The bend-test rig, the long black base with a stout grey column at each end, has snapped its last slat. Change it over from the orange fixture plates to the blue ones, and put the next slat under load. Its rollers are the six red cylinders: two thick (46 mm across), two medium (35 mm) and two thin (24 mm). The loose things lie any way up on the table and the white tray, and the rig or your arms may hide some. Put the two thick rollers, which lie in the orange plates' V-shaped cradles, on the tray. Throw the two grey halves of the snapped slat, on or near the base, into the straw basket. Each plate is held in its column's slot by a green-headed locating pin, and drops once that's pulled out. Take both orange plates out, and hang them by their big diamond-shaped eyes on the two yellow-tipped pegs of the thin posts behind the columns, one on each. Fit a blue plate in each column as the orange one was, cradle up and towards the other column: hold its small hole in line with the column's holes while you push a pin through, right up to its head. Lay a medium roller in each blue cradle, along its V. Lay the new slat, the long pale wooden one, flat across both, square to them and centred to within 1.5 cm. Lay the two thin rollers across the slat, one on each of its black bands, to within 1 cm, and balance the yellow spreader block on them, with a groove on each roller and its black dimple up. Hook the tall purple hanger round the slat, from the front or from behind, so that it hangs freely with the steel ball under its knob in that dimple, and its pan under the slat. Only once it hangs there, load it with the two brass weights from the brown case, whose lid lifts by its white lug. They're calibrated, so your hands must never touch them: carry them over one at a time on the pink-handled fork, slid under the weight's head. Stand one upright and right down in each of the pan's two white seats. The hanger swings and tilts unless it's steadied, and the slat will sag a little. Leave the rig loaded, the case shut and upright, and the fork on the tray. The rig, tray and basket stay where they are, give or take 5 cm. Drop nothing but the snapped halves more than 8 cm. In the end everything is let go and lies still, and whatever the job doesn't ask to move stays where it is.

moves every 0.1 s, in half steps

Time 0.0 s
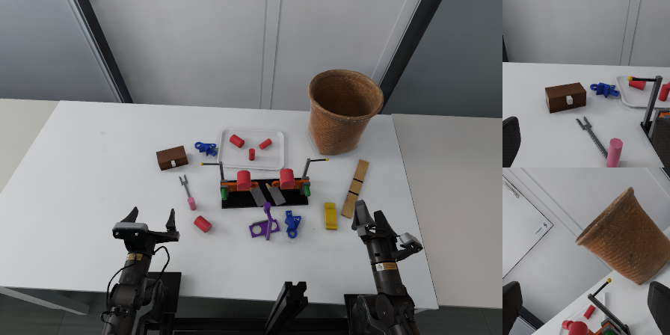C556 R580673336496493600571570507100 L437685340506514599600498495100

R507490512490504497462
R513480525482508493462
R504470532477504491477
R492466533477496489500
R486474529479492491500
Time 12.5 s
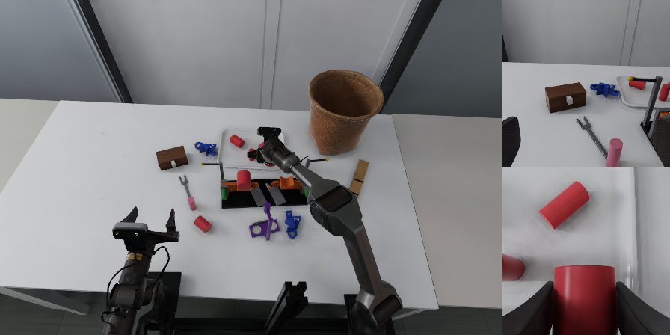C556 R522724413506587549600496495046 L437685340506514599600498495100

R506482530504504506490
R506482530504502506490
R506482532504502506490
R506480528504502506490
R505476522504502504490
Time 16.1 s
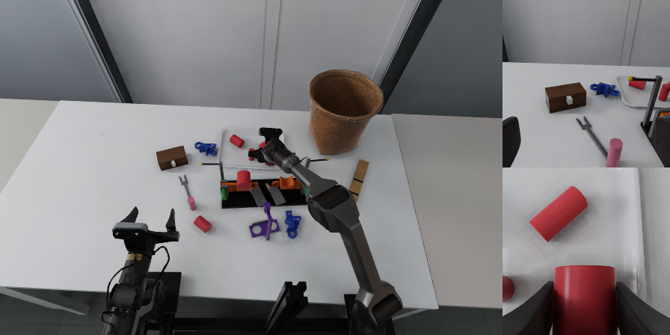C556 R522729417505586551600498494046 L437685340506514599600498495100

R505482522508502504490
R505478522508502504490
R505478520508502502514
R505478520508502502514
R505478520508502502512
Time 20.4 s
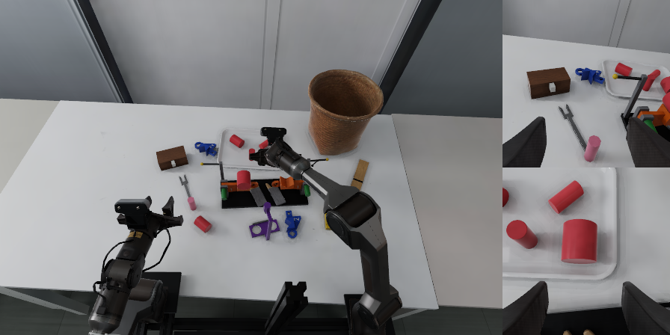C556 R524708399504585553600497497058 L442680346513534593599487491062

R537430450508496504500 L528482529477502491500
R541434452510494505500 L536484534473500491500
R546438455512494507500 L542486540471500492500
R550442457512492507500 L542488544471498492500
R556448459512492507500 L547494548470498494500
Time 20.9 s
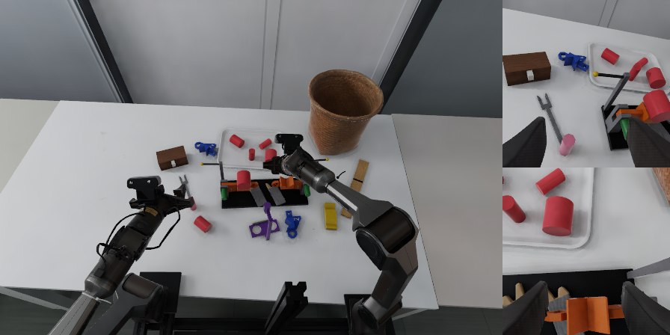C556 R534699386501584554600499500059 L450676354517550585598480492062

R560454459512494507500 L553500547468500494500
R560456459511494509500 L559504545468502494500
R560460461511494509500 L565512545466502492500
R560462461511494509500 L570518542466502494500
R560464461513494509500 L572522542466502496500
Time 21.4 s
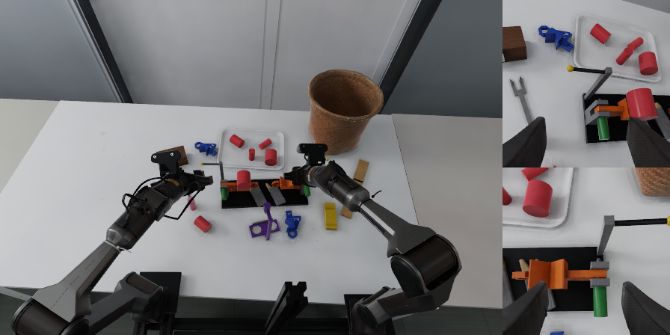C556 R547695374496583556600503504059 L463679364520568570597475496062

R562468461513494509500 L574530536468502498500
R562468463512494507500 L574532532468500498500
R562470463512494507500 L576536530468500498500
R541472478512496505500 L553526519478500497500
R541474476512496503500 L551528513480500499500
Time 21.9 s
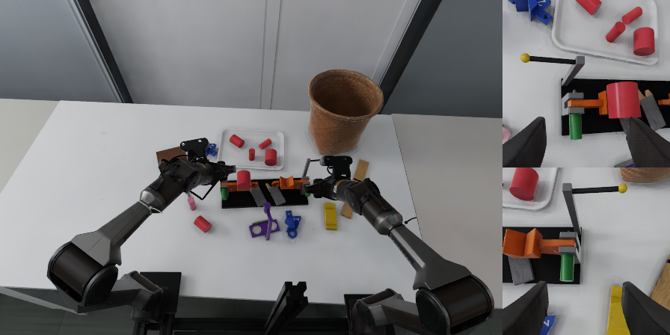C556 R559693364491581558600506508059 L477686371521581555597475500062

R548472471512496503500 L557532513478500499500
R560472463514496503500 L565538516474500501500
R560474457514494501500 L565542512474500501500
R559474453514494499500 L563544509476500501500
R550476459512496499500 L550536503480500501500
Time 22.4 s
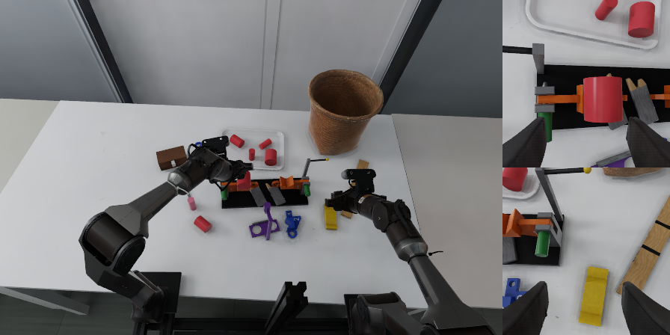C556 R571692354488578561599507510059 L489694374520589542597477503062

R542478460510496497500 L540534504486498501500
R536480462510496495500 L530532504490498501500
R532480466510498495500 L524530505492498500500
R519482481508498498500 L516518505
R515482485508498498500 L514512505
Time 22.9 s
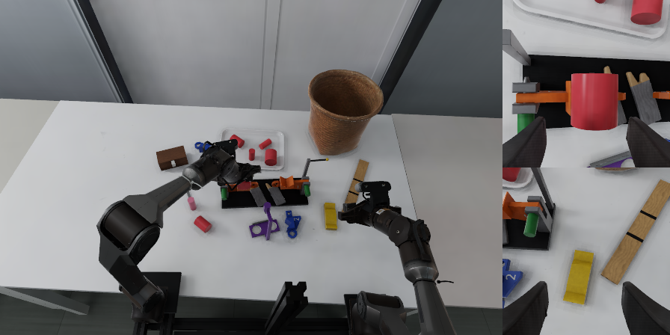C556 R577691346488577563599505512059 L493700375518591536598479504062

R513480485508500496500 L512508505
R515480483508500496500 L512508507
R513482485506500496500 L512508507
R511482489506500496500 L510506505
R510482491506500498500 L510502505
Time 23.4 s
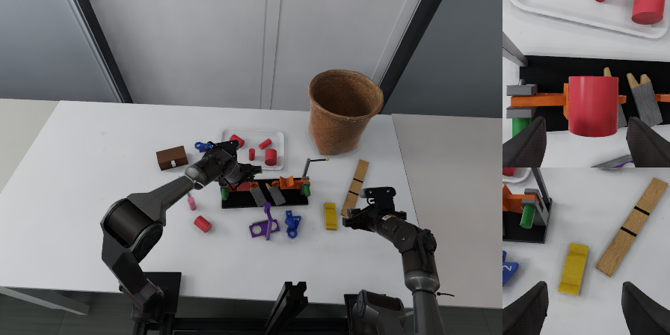C556 R580690342489576564599503513059 L494702375518592536598479505062

R510482491508500498500 L508500504
R509482489508500498500 L508500502
R506482494506500498500 L508500502
R504482500506500498500 L508498502
R504484504 L506498502
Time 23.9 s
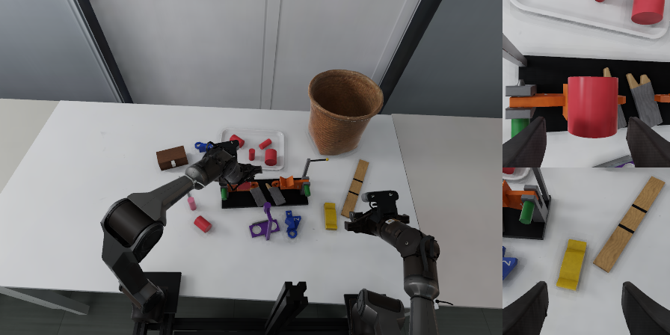C556 R580690340489576565599502513059 L494702375518591536598479505062

R504482504506500498500 L506500502
R504482506506500498500 L506500502
R502484506 L506500502
R502482506506502500500 L506500502
R502482506506502500500 L506500502
R502482506506502500500 L506500502
R504482506506500498500 L506500502
R504482506506500498500 L506500502
R502482506506500500500 L506498502
R502482506506502500500 L506498502
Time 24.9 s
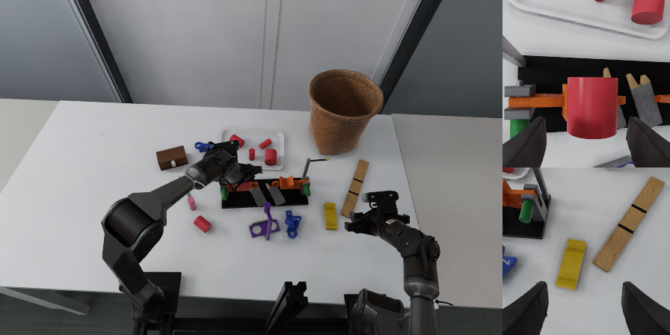C556 R581690340490576565599502514059 L494702375518591536598478505062

R502482506506502500500 L506498502
R502482506 L504498502
R504482506506502498500 L504498502
R504482506506502498500 L504498502
R504482506506502498500 L504498502
R504482506506500498500 L504498502
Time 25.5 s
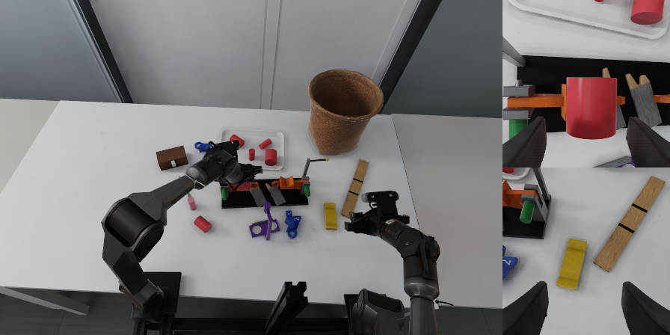C556 R580690339489576564599502513059 L494702376519591536597478505062

R506482506506500498500 L504496500
R504482506506500498500 L502498500
R504482506506502500500
R502482506506502500500
R502482506506502500500
R502482506506502500500
R504482506506500500500
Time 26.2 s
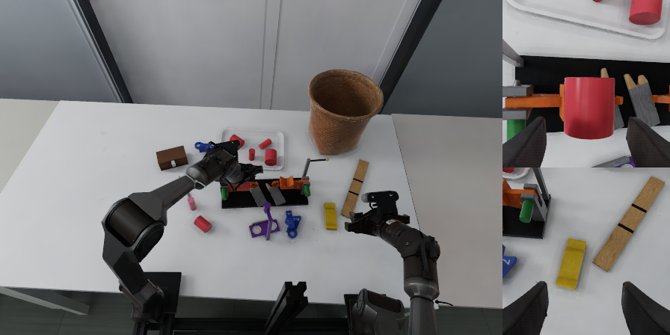C556 R581690339490576564599502514059 L495702376519591536597478505062

R504482508506502500500 L504512506
R502482506506500498500 L507522512
R502482506506500498500 L507524512
R504482506506502498500 L505524510
R504482506506502498500 L504522508
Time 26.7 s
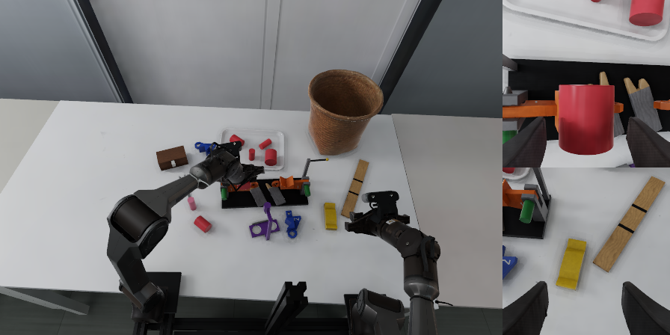C556 R581690339489576564599502514059 L496706377519591536597477505062

R504482508506502498500 L502520508
R504482508506502498500 L502520506
R506482508506502498500 L500520506
R506480508508502498500 L500520506
R506480508508502498500 L500516506
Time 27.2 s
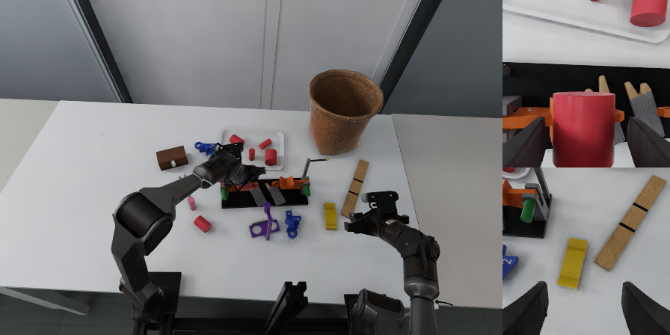C556 R580690339489576564599503514059 L497709379520591536597477505062

R506480508508502498500 L498512502
R506482508508502498500 L498508500
R506482508506502498500 L496504500500500500460
R506482508506502498500 L496504498500500500460
R506480508508502498500 L496504498500500500460
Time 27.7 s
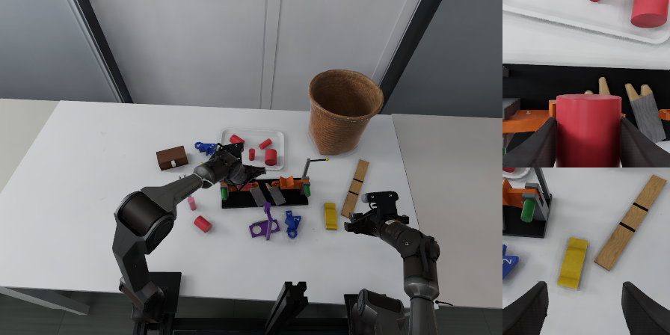C556 R580690339489576564599503514059 L498710379520591537597477505045

R506480508508502498500 L496504498498500500460
R506480508508502498500 L496504498498500502460
R506480508508502498500 L498504496498500502460
R506480508508502498500 L498504496
R506482508506502498500 L496504498
R506482508506502498500 L496504498
R504482508506500498500 L496504498
R504482508506500498500 L496504498
R504482508506500498500 L496504498
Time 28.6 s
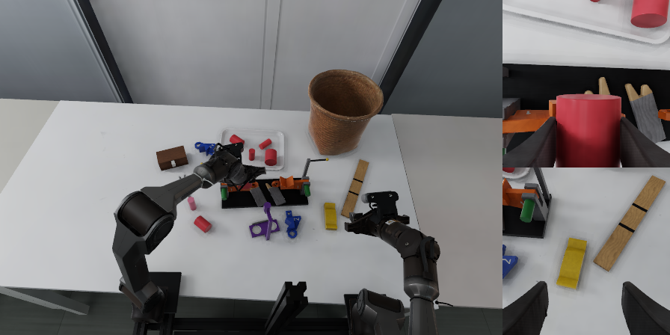C556 R580690339489576564599502514059 L498710379520591537597477505045

R504482508506502498500 L496504498
R504482508506502500500 L496504498
R504482508506502500500 L496504498
R504482508506500498500 L498504498
R502482508506500498500 L498504498
R502482508506500498500 L498504498
R502482508506502500500 L498504498
R504482508506502500500 L498504498
R504482508506502500500 L498504498
R502482508506500498500 L496504498
R502482508506500498500 L498504498
R502482508506500500500 L498502498
R502482508506502500500 L498504498
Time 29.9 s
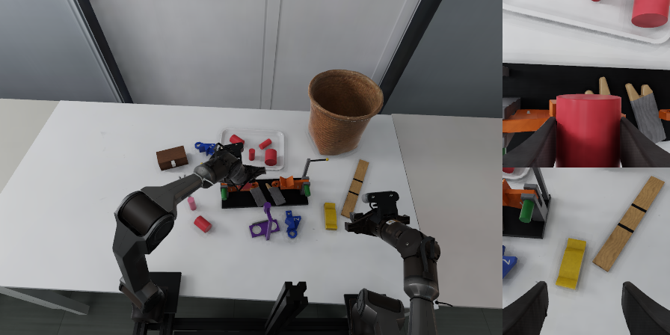C556 R581690339490576565599502514059 L497710379520591536597477505045

R502482508506500498500 L498504498
R502482508506502498500 L498502498
R504482508506502498500 L498504498
R504482508506502498500 L498504498
R506482508506500498500 L498504498
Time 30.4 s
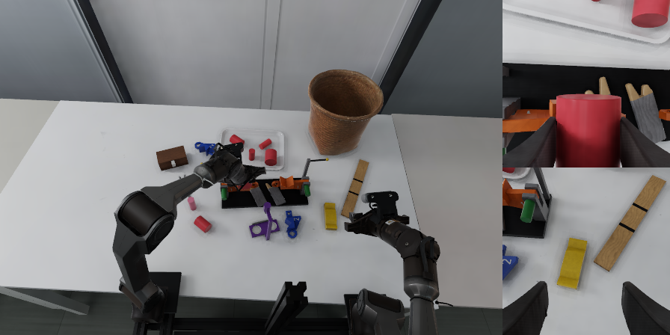C556 R580690339489576564599503513059 L497710379520591536597477505045

R506482508506500498500 L500504498
R504482508506500498500 L500504496
R502482508506500498500 L498502498
R502482508506502500500 L498502498
R502482508506502500500 L498478498
R502482508506502500500 L498452498
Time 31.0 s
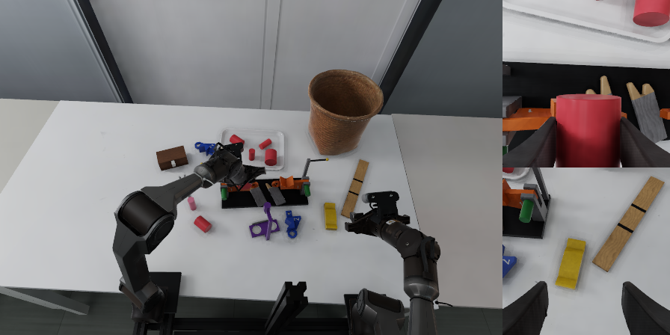C556 R581690339490576565599502514059 L497709379519592535597478506045

R502482508506500498500 L496430532502504498490
R502482508506500498500 L498412568506506496490
R502482508506502498500 L491428589508508498490
R502482508506502500500 L485458589504508502490
R504482508506502500500 L483480583502508506490
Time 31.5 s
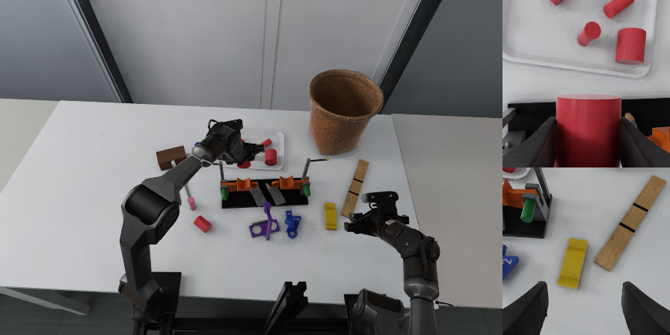C556 R580690339489576564599503514059 L496698394520591537597478502045

R506482508506500498500 L478504575499508510490
R504482508508500498500 L474520572499508512490
R502482508506500498500 L470530568499508514490
R502482508 L469542562499506516490
R502484508 L469548558501506516490
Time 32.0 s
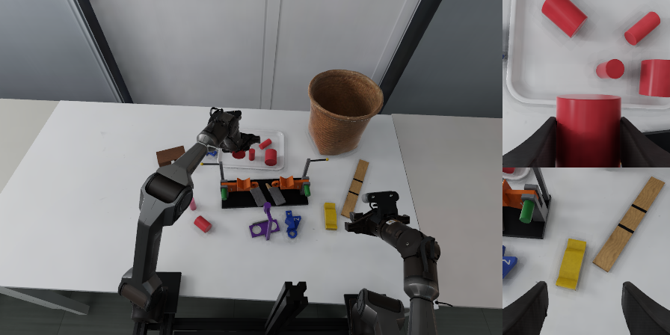C556 R581690339489576565599502514059 L492706408514593533599486499045

R504482508506502498500 L472540546501506516490
R504482508506502498500 L472536542503506514490
R504482508506502498500 L476530537505506514490
R504482508506502498500 L478526535505506512490
R504482508506500498500 L485510527506504508490
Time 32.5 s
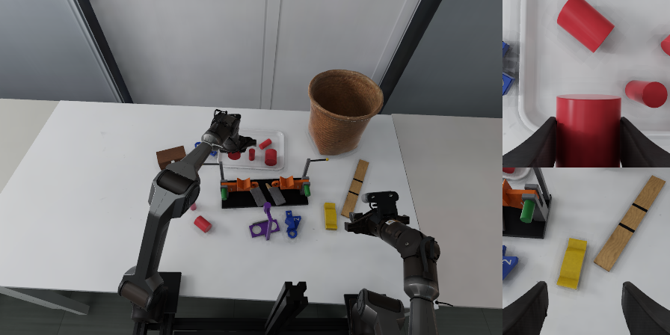C556 R580690339489576564599503513059 L488717414506595531600495496045

R506482508506500498500 L487504525506504506490
R504482508506500498500 L487502525508502504490
R504482508506500498500 L489502527508502504490
R502482508506502498500 L489500525508502504490
R502482508506502498500 L491496523508504504490
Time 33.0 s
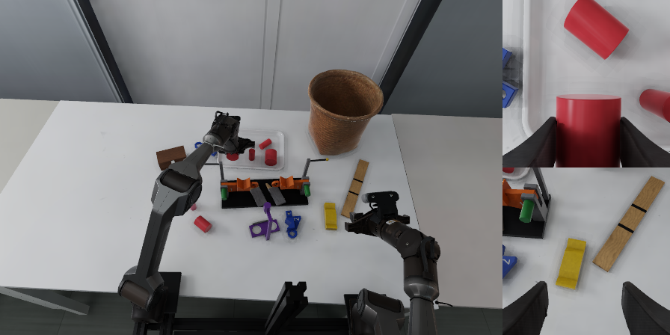C556 R580690339489576564599502514059 L486721416503595531600498495045

R504482508506502500500 L493494522508504504490
R506480508508502498500 L493494524508504504490
R504480508508500498500 L491494525508502504490
R502482508506500498500 L491492521508502502490
R504484508506500498500 L493488516508502502490
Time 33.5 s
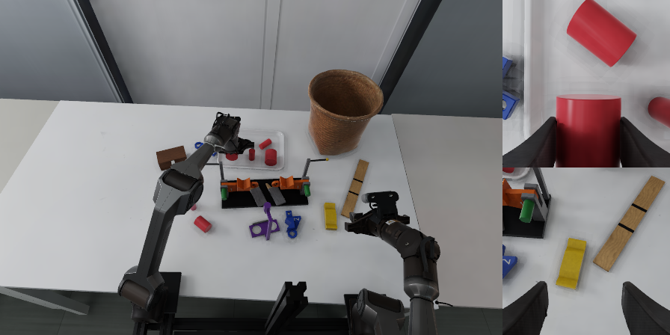C556 R581690339490576564599502514059 L485723418502595531600500495045

R502484508506502500500 L495484514508502500490
R504482508506502500500 L497484512506502500490
R502482508506502500500 L497484512506502500490
R502482508506500500500 L497484510506502500490
R502482508506500500500 L497484510
R502484508506500498500 L497484510506502500490
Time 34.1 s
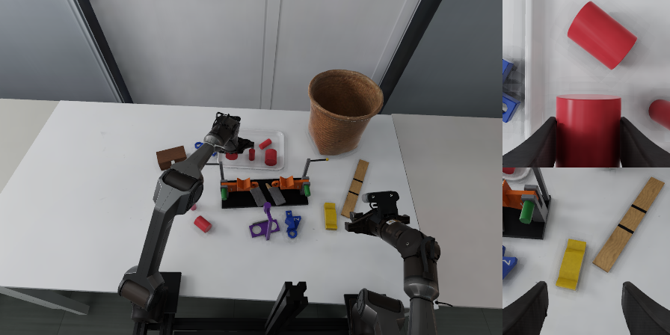C556 R581690339489575565599502514059 L485723419502595532600500494045

R502484506 L497484510506502500490
R502484506 L497484510
R504484506 L497484510
R504484506 L497484510
R504484506 L497486510
R502484506 L498486506
R502484506 L500488504
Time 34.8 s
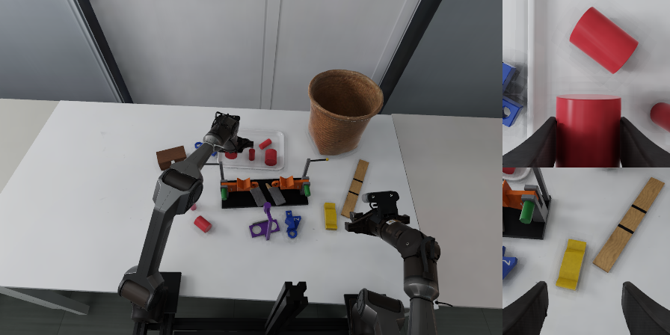C556 R581690339489575565599502514059 L485723420502594533600500494045

R502484506 L500488502
R504484506 L500490502
R504484506 L500490502
R502486506 L500490502
R502486506 L500490502
R502486506 L500490502
R502486506 L500490502
R502486506 L500490502
R504488506 L500490502
R504488506 L500492502
R502488506 L500494502
R502488506
R502488506
R504488506
R504488506 L498504502506500500490
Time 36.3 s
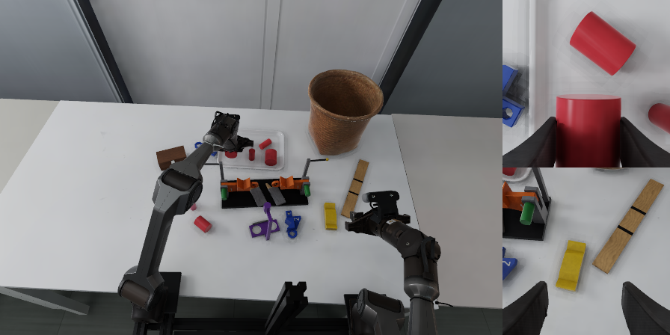C556 R581689340490575565599502514059 L485722420502594534600500493045

R502490504 L498510504512502499490
R502490504 L496518502516502499490
R502490506 L496526502516502499490
R502490506 L500528500512500499490
R502490506 L504524500506500500490
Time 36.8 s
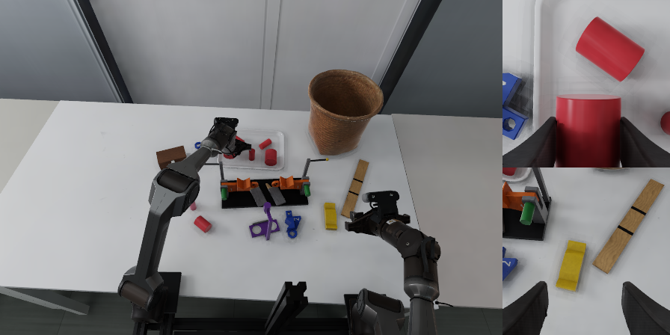C556 R581689340489575565599502514059 L483725421502590543600501492045

R504490506 L504522498
R504488506 L504520498502500498490
R504488504 L506524494
R502488504 L506528494
R502490506 L506522494
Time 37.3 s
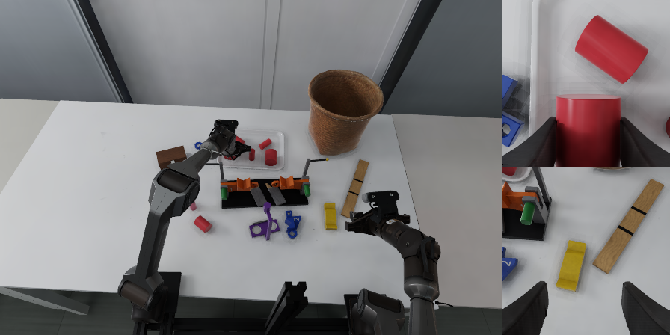C556 R581689340489575565599502514059 L483727422503589545600501491045

R502490506 L504518494
R504490506 L504518492496500500514
R504490506 L504518492496500500514
R504488506 L504516492496500500511
R502488504 L504518492
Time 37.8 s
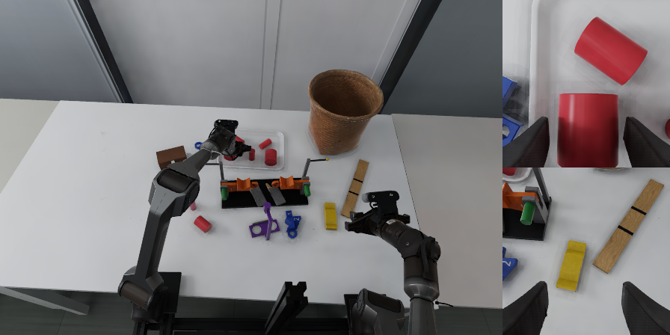C556 R581689340489575565599502514059 L483727422504589546600501491058

R504488504 L504518492
R502490506 L504516492
R502490506 L504516492
R502490506 L504518492
R504490506 L504518492
R504488506 L504516492
R504488504 L504516492
R504490504 L506518492
R502490506 L504518492
R502490506 L504516492
R502490506 L504516492
R504490506 L504518492
R504488506 L504518492
R504488504 L504516492
R504488504 L504516492
R502490504 L504518492
R502490506 L504518492
R502490506 L504516492
R504490506 L504516492
R504490506 L504518492
R504490504 L504518492
R502490504 L504518492
R502490506 L504516492
R502490506 L504518492
R504490504 L504516492
R504490504 L504516492
R504490506 L504516492
R495498516498500508472 L503494480
R485506525495500514472 L502470466
R476512535491498523485 L516446463498508500500
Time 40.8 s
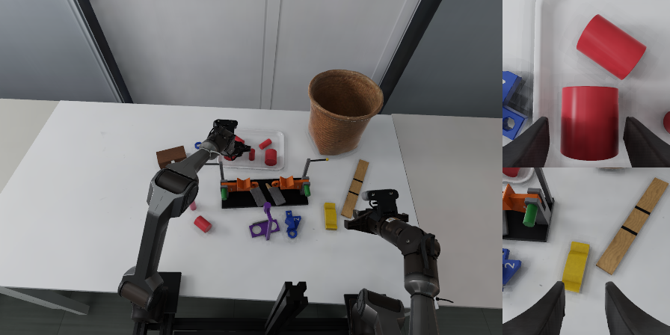C556 R579690341486576564599506514032 L483724420504589546600501491058

R470520544489498527500 L532432464498516498500
R470518544489498527500 L540438468498522498500
R469520548490498529500 L550444467498530498500
R465522552488496531500 L558444467498536498500
R472518546491498525500 L550456471498532498500
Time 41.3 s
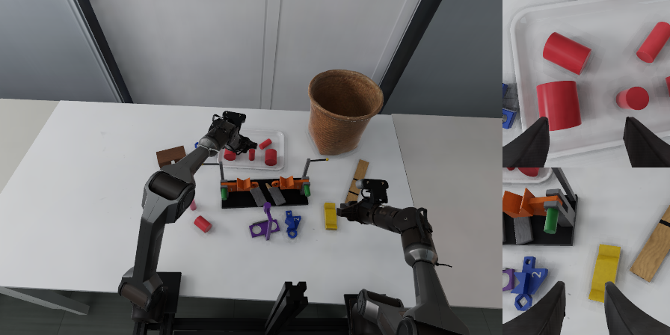C556 R573697349469578554595528514031 L491711416513588546596500473058

R469522550490496529500 L554460465498536496500
R463526554486496533500 L560460457500540496500
R470516544489496525500 L546472463498532498500
R464518542490496529500 L548476457500534498494
R458526546486494533500 L551480449500538498494
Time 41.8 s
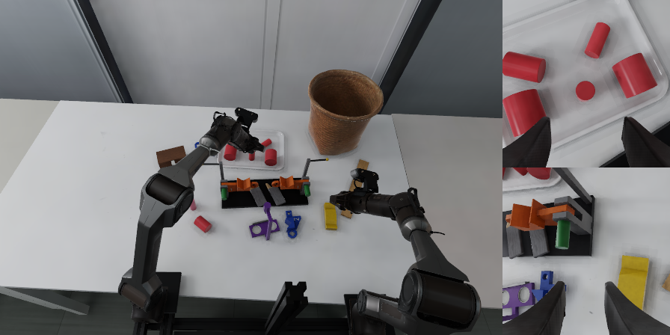C556 R567703358455576547588546510031 L501703410525587543587499451054

R453530551482492537500 L555484439500546498500
R453528551482492539500 L558488433500550498500
R456524546486494535500 L556498429500552498500
R460520540488494533500 L556506429500552498500
R466514534489494527500 L554512429500550498500
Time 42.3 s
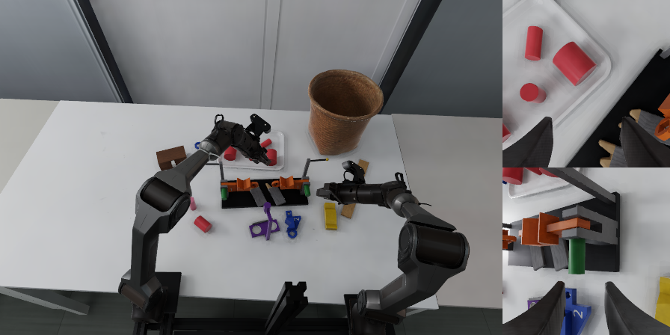C556 R559710367437569536575566505031 L511700398540586533565500424052

R470510530491494525500 L552516433500550498500
R475506523495496518500 L551522435500550498500
R479504517497496516500 L551524439502550498500
R485498511499496510500 L549528443500548498500
R488496507500496508500 L543530452498544500500
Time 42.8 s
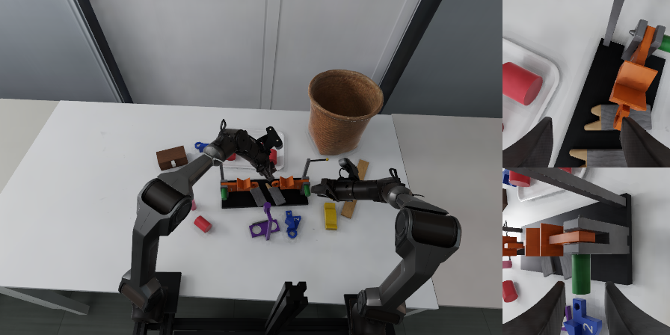C556 R556713370431564533569573503031 L520703387550584521535503406052

R492494504500496506500 L532530462496532500500
R492494502 L526530469494526502500
R494494502 L527526473494524500500
R494494502 L527522474494522500500
R494494502 L521518477494516500500
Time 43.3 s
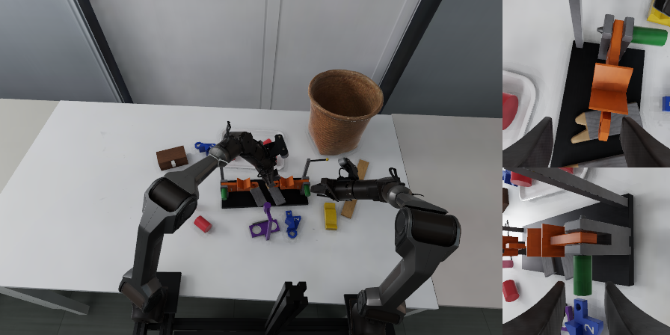C556 R556713371430564532568573503031 L524707384552585513518504402052

R494494502 L517518479494514500500
R494494502 L517518481494514500500
R494494502 L519518481494516500500
R496496500 L517516481492512500500
R496496500 L517516481492512500500
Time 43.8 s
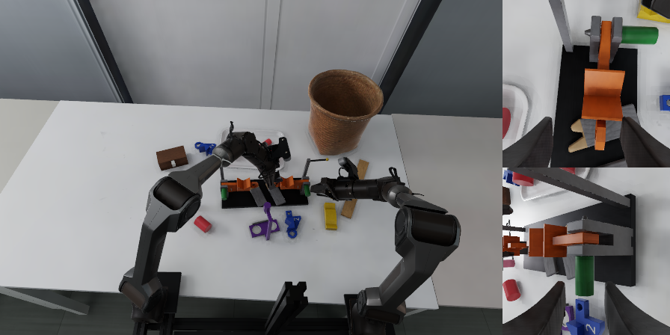C556 R556712371430564532568573503031 L526709383552585509511504401052

R496496502 L517516483492512500500
R496496502 L513514483494510498500
R496496500 L509512483492506498500
R496496500 L507510484492504500500
R496498500 L505510484492502500500
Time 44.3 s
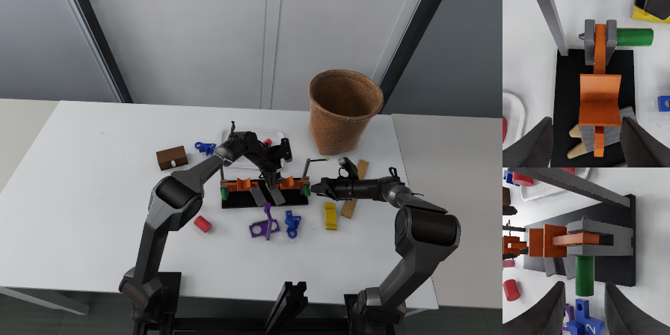C556 R556712371430564532568573503031 L528709382553585507507504400052

R496498500 L505510486492502500500
R496496500 L505510486492502500500
R496496500 L505510486494502500500
R496498500 L505510486494502500500
R496498500 L505512486492502500500
R496496500 L505512486492502500500
R496496500 L505510486492502500500
R496498500 L505510486494502500500
R496498500 L505510486494502500500
R496498500 L505510488494502500500
R496496500 L505510488492502500500
R496496500 L505510488492502500500
L503510488494502500500
L503510486494502500500
L503510486494500500500
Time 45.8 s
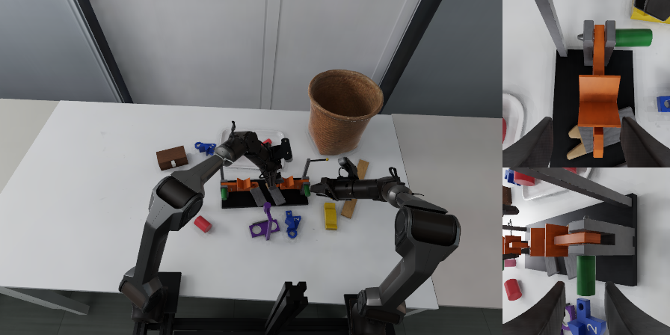C556 R555712371429563532567574503031 L528709382553585506506504400052

L503510486492500500500
L503510486492500500500
L503510488494502500500
L503510488494502500500
L503510486494502500500
L503510488494500500500
L503510488494500500500
L503510486494500500500
L503510488494502500500
L503510488494502500500
L503508488494502500500
L503510488494500500500
L503510488494500500500
L503508488494500500500
L503508488494502500500
L503510488494502500500
L503510488494502500500
L503508488494500500500
L503508488494500500500
L503510488494500500500
L503510488494502500500
L503510488494502500500
L503510488494502500500
L503510488494500500500
L503508488494500500500
L503508488494500500500
L503508488494502500500
L503508488494502500500
L503508488494502500500
L503508488494500500500
L503508488494500500500
L503508490
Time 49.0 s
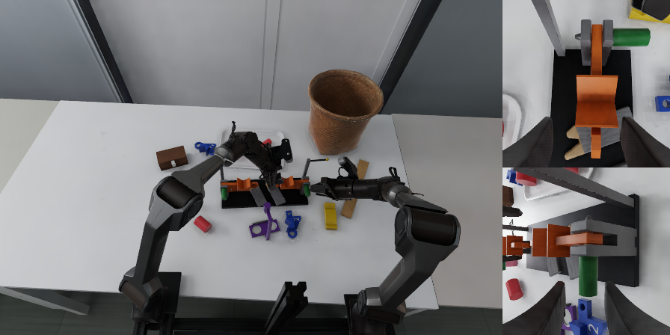C556 R555712371429563532567574504031 L528709382553585506506503400052

L502508492
L502508492
L502508492
L502506492
L502506494
R488512501 L509522489494500500500
R476524503 L519538485494502500500
R470530506 L525546487
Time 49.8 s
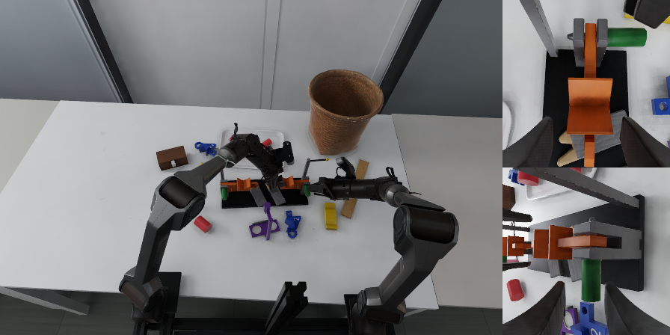C556 R553713372428562531566575505031 L530713380553585503505501400052

R472534508498500498500 L528548492
R478532505 L524540499
R484528505 L518530503
R492518502 L512516503
R498510502 L508506504
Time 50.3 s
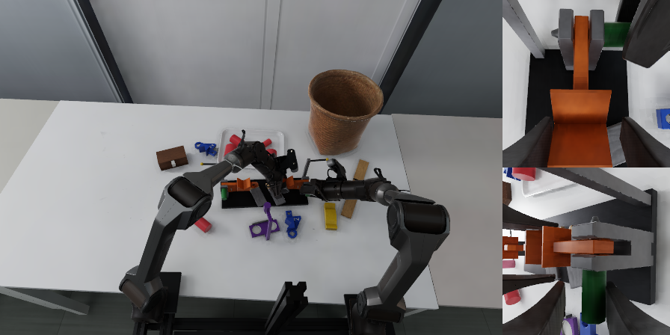C556 R548717373427562530566575505031 L533720379552586501505499400052

R504506500498502496495 L506500506
R504506500498502496495 L504498506
R504506500498502498495 L504498504
R502506500500502498495 L504498504
R502504500500502498495 L504498506
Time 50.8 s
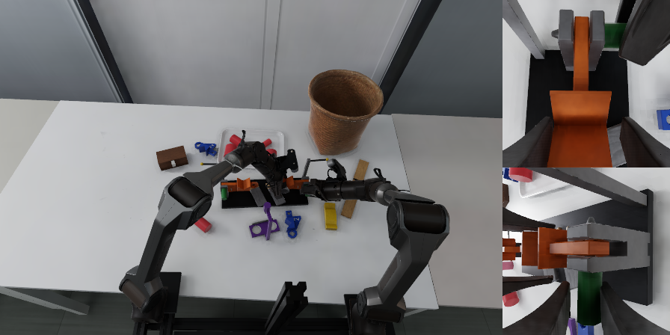C556 R549718373428563530566575504023 L533720379552585502505499400052

R502502498500500498495 L504498504
R500502498500500498495 L504498504
R500500498500500498495 L504498504
R498500496500500500495 L504498504
R498498496500500500495 L504498504
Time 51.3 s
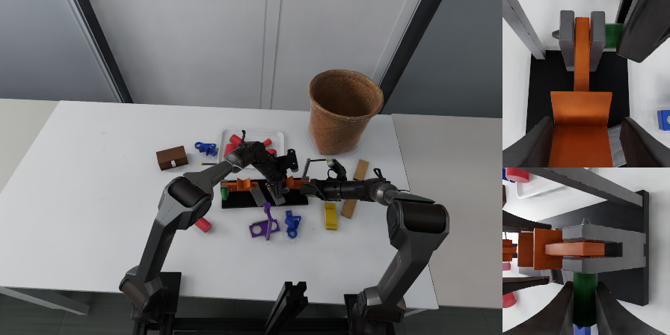C556 R549718373429563531567574503017 L533720379552585502505499400052

R498498496500500500495 L504498504
R498498496500500500495
R498498496500500500508
R498498496
R498498496
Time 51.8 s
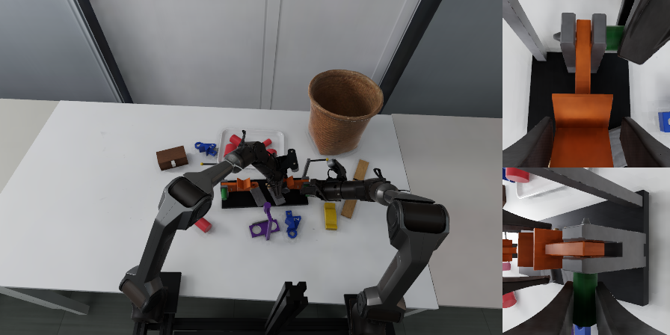C556 R549718373429563531567574503017 L534720379552585502505500400052

hold
L500500502500500498460
L500500500500500498460
L498502500498500500463
L498502500498498500464
